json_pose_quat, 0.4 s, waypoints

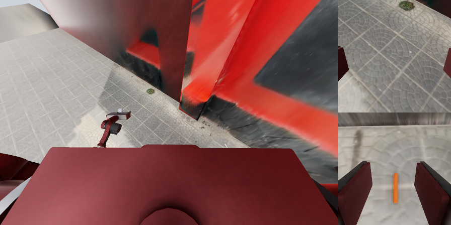R 123 -883 149, 52 -47 -71, -67 -74 0, 40. L 565 423 441, 74 2 -67, 3 -100 0, 92. Base. Camera 96 -1 1184, 53 1 -84, 1 -100 -1
{"right": {"position": [0.123, -0.883, 0.149], "rotation": [0.137, 0.864, -0.331, 0.354], "gripper": 0.040}, "left": {"position": [0.565, 0.423, 0.441], "rotation": [0.005, -0.913, -0.013, -0.407], "gripper": 0.092}, "base": [0.000, 0.000, 0.000]}

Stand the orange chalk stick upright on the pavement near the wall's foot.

{"right": {"position": [0.117, -0.885, 0.131], "rotation": [0.140, 0.866, -0.329, 0.351], "gripper": 0.038}, "left": {"position": [0.565, 0.424, 0.441]}}
